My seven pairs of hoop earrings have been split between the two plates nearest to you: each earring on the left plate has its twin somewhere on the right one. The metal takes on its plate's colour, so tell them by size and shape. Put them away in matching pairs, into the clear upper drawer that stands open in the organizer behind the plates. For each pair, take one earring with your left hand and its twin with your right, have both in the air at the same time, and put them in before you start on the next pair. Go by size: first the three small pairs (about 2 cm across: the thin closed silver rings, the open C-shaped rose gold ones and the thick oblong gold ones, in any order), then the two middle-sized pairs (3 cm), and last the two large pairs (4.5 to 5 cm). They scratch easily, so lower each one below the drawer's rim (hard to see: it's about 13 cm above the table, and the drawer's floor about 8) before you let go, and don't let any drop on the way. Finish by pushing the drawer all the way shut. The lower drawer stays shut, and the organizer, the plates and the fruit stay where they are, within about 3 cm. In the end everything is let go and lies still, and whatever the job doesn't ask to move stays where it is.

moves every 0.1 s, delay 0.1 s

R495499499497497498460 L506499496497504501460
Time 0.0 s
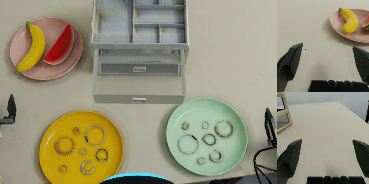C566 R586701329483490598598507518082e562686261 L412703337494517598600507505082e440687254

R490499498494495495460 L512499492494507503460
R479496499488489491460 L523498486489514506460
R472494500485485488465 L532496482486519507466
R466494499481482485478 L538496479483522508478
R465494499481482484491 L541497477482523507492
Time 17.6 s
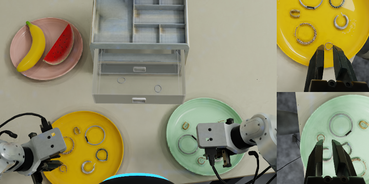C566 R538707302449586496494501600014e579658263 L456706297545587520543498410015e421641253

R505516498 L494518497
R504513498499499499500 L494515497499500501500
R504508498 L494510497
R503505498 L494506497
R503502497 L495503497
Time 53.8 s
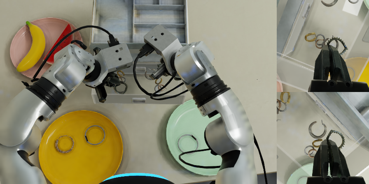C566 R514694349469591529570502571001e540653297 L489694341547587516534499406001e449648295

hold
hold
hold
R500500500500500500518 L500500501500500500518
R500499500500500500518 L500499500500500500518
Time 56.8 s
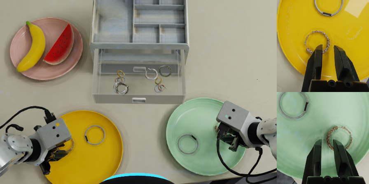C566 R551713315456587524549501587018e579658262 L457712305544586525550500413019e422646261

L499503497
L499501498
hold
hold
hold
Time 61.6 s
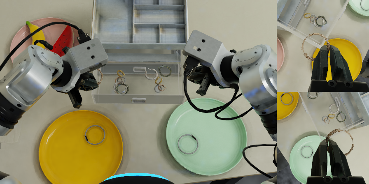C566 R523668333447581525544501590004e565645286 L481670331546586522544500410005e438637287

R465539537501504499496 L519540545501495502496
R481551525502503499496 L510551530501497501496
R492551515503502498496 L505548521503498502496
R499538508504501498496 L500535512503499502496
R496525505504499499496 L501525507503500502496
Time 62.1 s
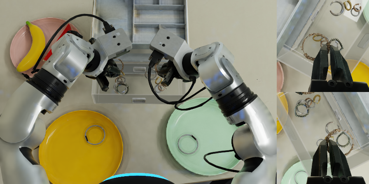C566 R512687343447581524548505588004e552654294 L489688344545587521547497412005e452644296

R497514504504499499496 L501515505503500502496
R497510503503498499496 L501511503
R497504503503498498496 L501504503
R496501502502498498496 L501501502
R496500501502499498496 L501499502
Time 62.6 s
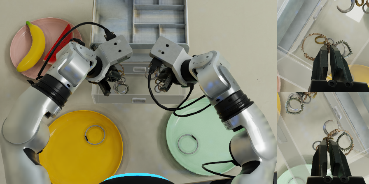C566 R512693344446580526548504588004e552658293 L489695345544587523548498413005e453649296

R497500501502499498496 L501499502
R497500501502498498496 L501499502
R497499500 L501499501
R498499501
R498499500
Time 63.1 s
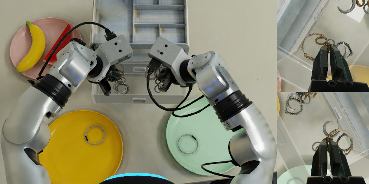C566 R511694344447581526547502588004e552658293 L489695345544587523548499412005e453649296

hold
hold
hold
hold
R500500500500500500517 L501499500500500500517
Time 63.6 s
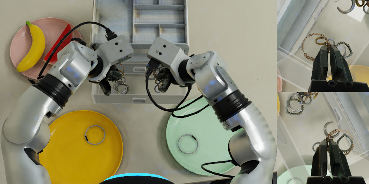C566 R511694344448581526547501588004e552658293 L489695345543587523548500412005e453649296

R500500500500500500517 L500499500500500500517
R500489500500500500513 L500489500500500500512
R501479499 L500479499
R509466488 L494465487
R517460477 L489457476
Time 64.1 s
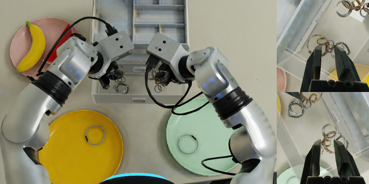C566 R512688344449581528547499588020e553656293 L489689346542587525548502412021e452646296

R525466461497500500500 L485464456498502498500
R529476451497499500500 L485475443498504498500
R534493444496499499500 L482492434498504498500
R533502443497498500500 L483502431498505499500
R526522453498498500500 L487522441499505499500
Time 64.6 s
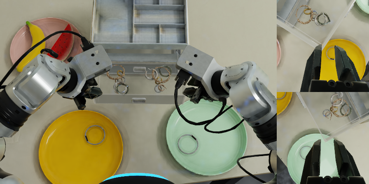C566 R527679327453584527549499587020e568652283 L478678326542587524548501412021e436641285

R519536464499499500500 L491536453500505498500
R509548481501499500500 L498551472501504497500
R505553492502501499500 L502556486502504497500
R502549500 L503552497503503498500
R504545502501502498500 L501547500
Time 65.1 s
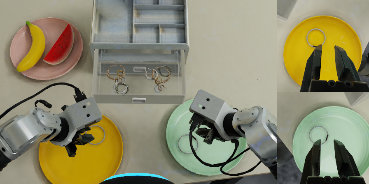C566 R534699314453585523548503588020e576661268 L474698309544587520544498410021e426651273

R504535502500502498500 L500535501
R504528500499502498500 L498527501
R504520499 L498519500
R504516498 L499515499
R503511498 L499510498
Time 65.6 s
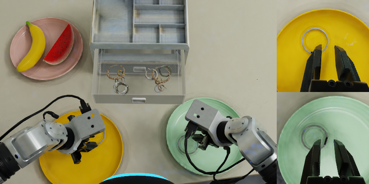C566 R534711315455586524549501587020e575667267 L475711310545587521543500410021e426657272

R503507498 L499506498
R503505498 L499504497
R503504497 L499503497
R502503497 L500503497
R502503497 L500503497
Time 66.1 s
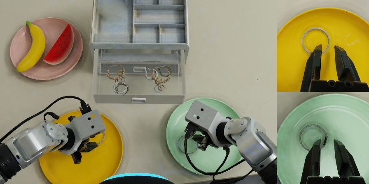C566 R534713315455586524549501587020e574668267 L474712310545587522543501410021e426658272

R502502498 L500502498
R501501499
R501500500
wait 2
R499503502 L503503501
R497506504 L506506503
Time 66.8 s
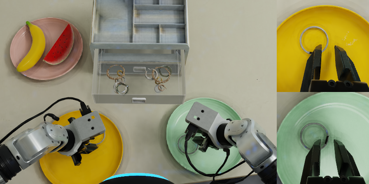C566 R534713314455586524550502587020e574668266 L475713309545587521543499410021e426659271

R497509504 L504509503
R497510502 L500510501
R498509501 L498508500
R498508500 L499507500
R499505499 L499504500
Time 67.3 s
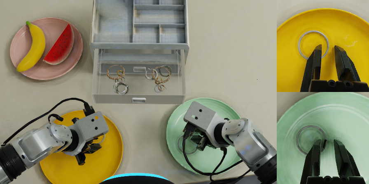C566 R534716316456586524550502586020e573670267 L476716310546586521543499410021e428661272

R499503498 L500502500
R499502498500500499479 L500501499500501501480
R499502499500500499479 L499502499500501501480
R499502498500499499492 L499502499500501501492
R499502499 L499501499
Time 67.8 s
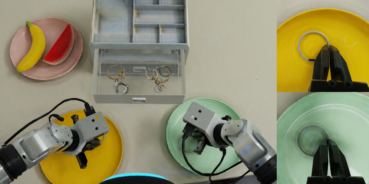C566 R534717316456586525550501586003e573670267 L476716311546586521543500410004e428661273

R499502499 L498501499
R499501499 L498501499
R500497498 L499497499
R500493498 L498493499
R500484499 L499483499
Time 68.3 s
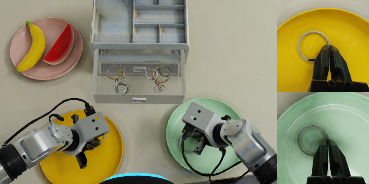C566 R534717315457587525550500587003e573670267 L476716310545587521542500409004e428661273

R500475501 L502475500
R498466502 L503468501
R498464500 L503466500
R498475500 L503476499
R499487499 L503488498
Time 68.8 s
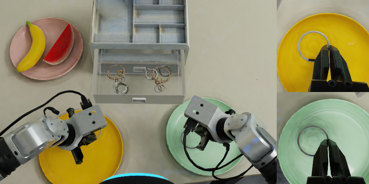C566 R534707316458587525550499587003e574666269 L475706311543587522543501410004e427656273

R499495501 L502495499
R499495502 L502496501
R499496502 L501497502
R500496501 L501497501
R500497501 L501498501
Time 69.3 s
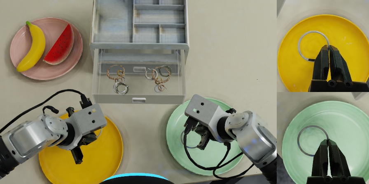C566 R534705315458587525550500587003e575665269 L475704310544587521543500410004e426655273

R500498501 L501498501
hold
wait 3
R500488500 L500488500
R500476501500500501498 L500476501500501499498
R498458503500499502498 L499456500500501498498
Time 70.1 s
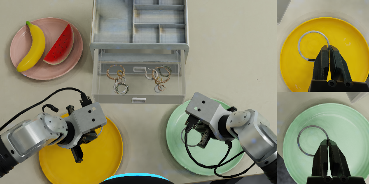C566 R534702316457586526550499587003e575663270 L476701311545586522542501409003e426653273

R495446504500498503498 L500444500500502498498
R488444516500498503498 L501436503499502497498
R482450525499499503498 L501435506498502497498
R476471538497505502498 L505450526498500497498
R474488546497512501498 L509464544498500498498
